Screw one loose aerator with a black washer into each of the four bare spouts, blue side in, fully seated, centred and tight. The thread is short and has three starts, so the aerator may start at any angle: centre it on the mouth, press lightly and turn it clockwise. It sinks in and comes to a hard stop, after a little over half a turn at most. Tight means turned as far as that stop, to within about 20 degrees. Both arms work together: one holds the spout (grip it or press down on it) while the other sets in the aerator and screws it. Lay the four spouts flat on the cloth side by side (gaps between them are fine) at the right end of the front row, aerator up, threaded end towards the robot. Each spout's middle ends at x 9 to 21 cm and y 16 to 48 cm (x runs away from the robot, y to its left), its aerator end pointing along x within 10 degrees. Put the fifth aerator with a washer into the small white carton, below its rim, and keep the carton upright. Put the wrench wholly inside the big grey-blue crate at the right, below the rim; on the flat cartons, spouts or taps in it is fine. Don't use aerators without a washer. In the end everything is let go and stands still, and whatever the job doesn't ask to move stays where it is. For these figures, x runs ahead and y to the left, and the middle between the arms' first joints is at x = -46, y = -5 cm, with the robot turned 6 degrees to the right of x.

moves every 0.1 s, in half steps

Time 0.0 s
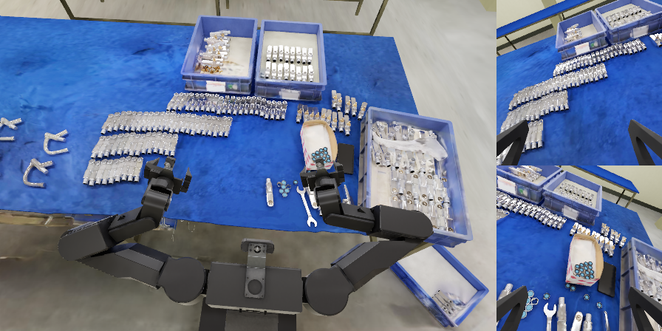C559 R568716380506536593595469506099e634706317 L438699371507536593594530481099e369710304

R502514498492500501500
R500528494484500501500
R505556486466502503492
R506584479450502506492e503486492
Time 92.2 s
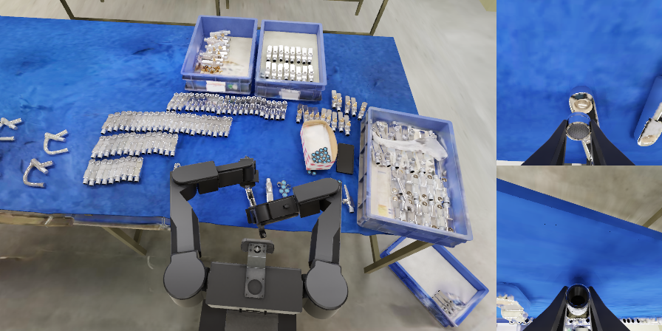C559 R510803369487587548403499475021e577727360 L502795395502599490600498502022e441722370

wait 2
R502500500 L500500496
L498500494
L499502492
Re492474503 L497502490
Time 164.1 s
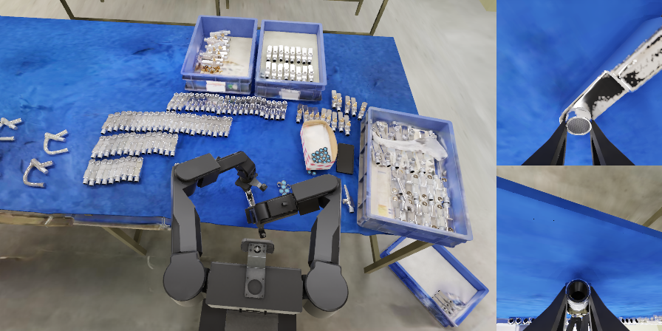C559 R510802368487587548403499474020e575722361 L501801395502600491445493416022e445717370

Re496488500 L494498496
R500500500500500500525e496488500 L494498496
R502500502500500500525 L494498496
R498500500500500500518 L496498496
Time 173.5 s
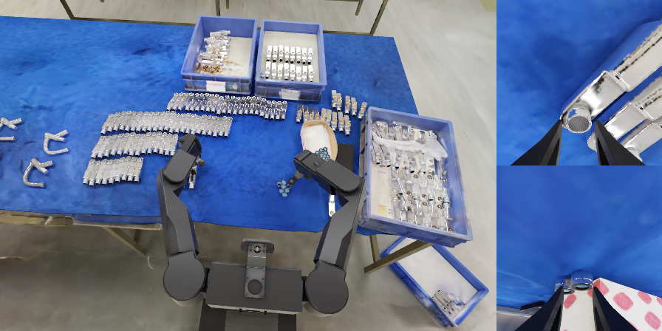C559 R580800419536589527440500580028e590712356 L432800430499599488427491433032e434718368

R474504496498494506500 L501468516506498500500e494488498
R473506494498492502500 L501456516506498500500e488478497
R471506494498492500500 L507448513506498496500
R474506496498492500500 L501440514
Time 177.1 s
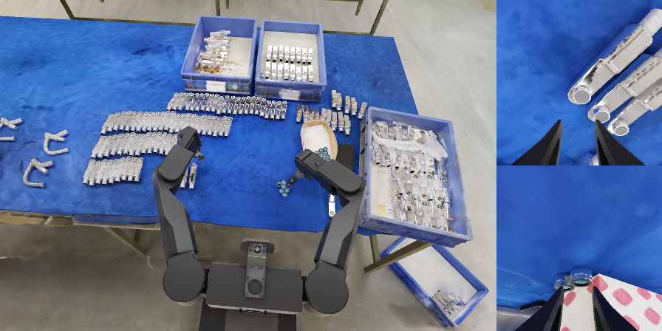C559 R581799419535590527440499580028e591712356 L433789432499599490427492432032e432712368

R470506496500492502500
R470506496500492502500
R471506494498492502500
R471508492498492502500
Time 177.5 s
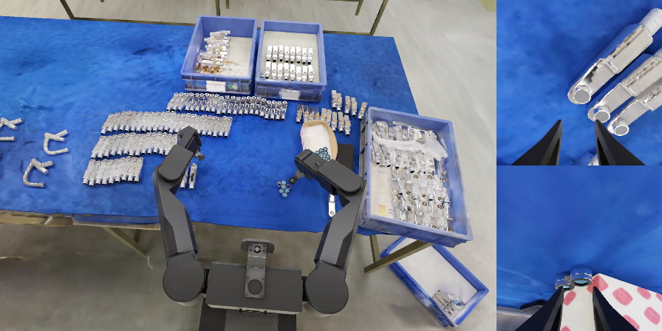C559 R581799419535590527440499580028e591712356 L433789432499599490427492432032e432712368

R470512496498492500500
R466518497498492502500
R468522499498492502500
R468526497498492500500
R470522498498494500500
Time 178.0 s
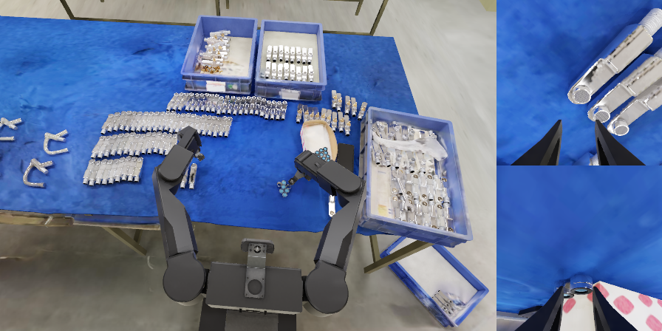C559 R580802419534590527440499580028e591713356 L433789432499599490427492432032e432712368

R468522497498492500500
R472518498500492500500
R472516496498492500500
R470514496498494502500
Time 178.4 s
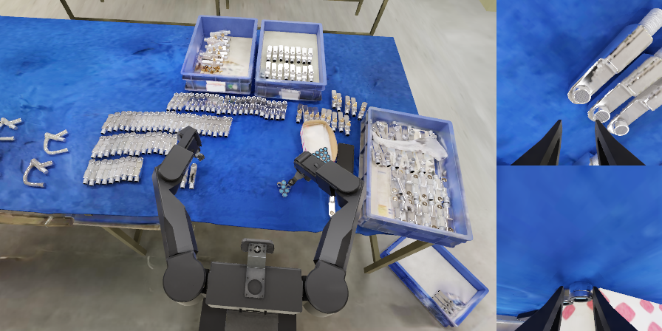C559 R580803419535590527440499580028e590714356 L433789432499599490427492432032e432712368

R472508498500494500500
R468510497498492502500
R468510497498492502500
R468508497498492502500
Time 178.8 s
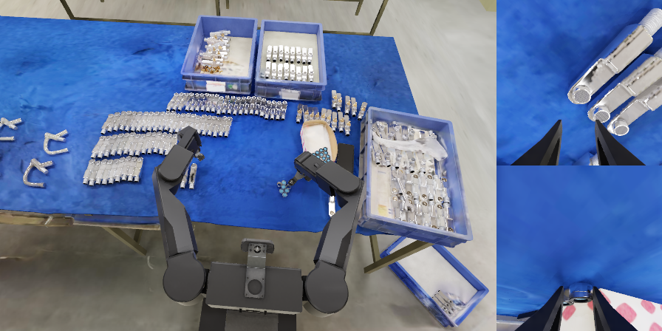C559 R580803419535590527440499580028e590714356 L433789432499599490427492432032e432712368

R468508497498492502500
R468508499500492500500
R468508499500492500500
R466508497498492502500
R465510495498492502500
R468508497498492502500
R466510497498492502500
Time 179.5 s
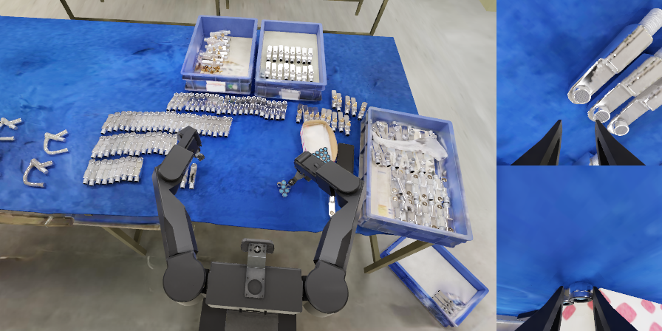C559 R580803419535590527440499580028e590714356 L433789432499599490427492432032e432711368

R468508497498492500500
R468508497498492500494 L504490498500498498500
R468508499500492502494 L506480494
R468508499500492502488 L532470477495478484500
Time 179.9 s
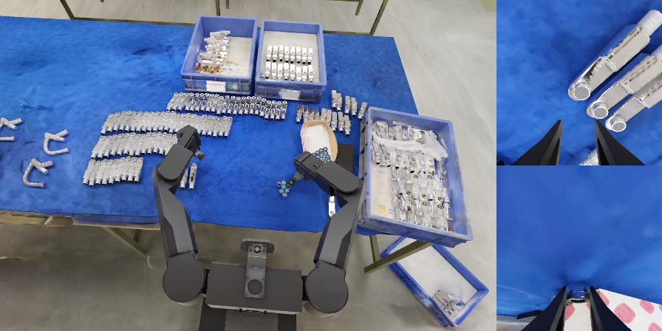C559 R580803419535590527440499580021e590714356 L434786431501599490431493428032e431710367

R470508496498494502488 L555470457489458469500
R465498491498492502489 L564476449489454463500
R461488489498492500500 L566478447489454463500
R444462478498492504500 L568478446487456463500
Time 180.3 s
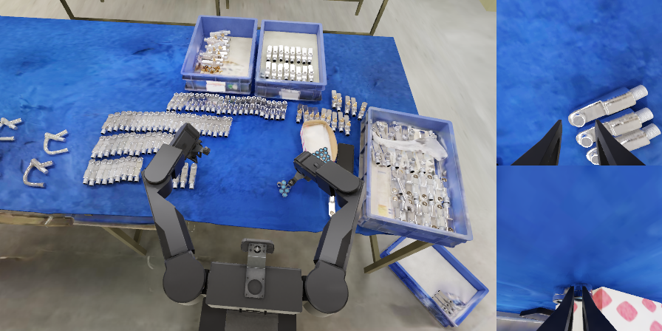C559 R580802418536589526441501581008e591713356 L445778423527596490461501408032e421708363

R426440472499492510500 L574486442487456459500e419534464
R403426468503488536500 L568492442479460460506
R391426467506486556500 L548482444471454462506e456468471
R390438451505486564500 L547476436460450457505e462458473
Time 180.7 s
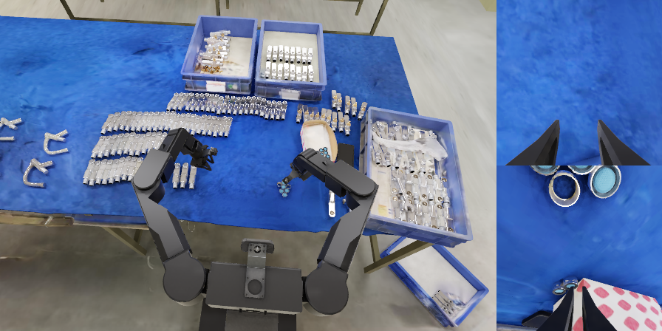C559 R566790412512595528442484580008e601709350 L461775413556582487482497402037e412710359

R387448445505486564500 L541470437457450459500e462458471
R379450442505484564500 L542480424453462460500e462480473
R381450439505484562500e547510466 L541506414453478464500
R382458435503484562500e542520469 L558502423456480457500
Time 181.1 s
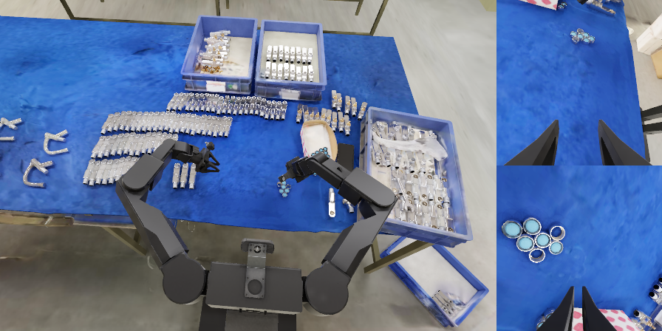C559 R548778406468588534454454576008e614710341 L471766405583555489506472404039e405706354

R386464429501484560500 L560506423459484461500
R386466429501486562500 L560504421458484457506e454556474
R388464429503484562500 L560504421458482455506e449568470
R388462427501484562500 L562498419458480451500
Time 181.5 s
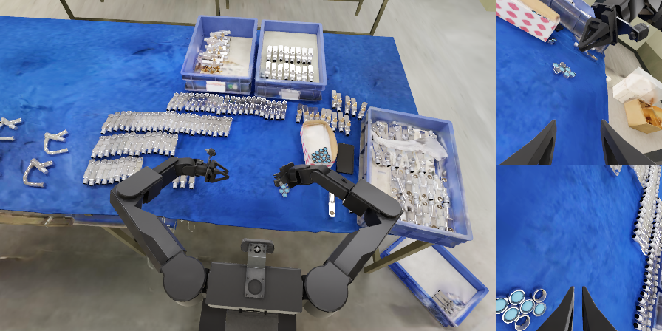C559 R530770397432565535475436572008e621718336 L482765395597525495510446416044e399714351

R388462425501486562500 L566490422460482453500
R388466427503486560500 L569486434469488462500
R390470427503486558500 L566498443474494474500
R407480443501488534500 L559498461485500485500
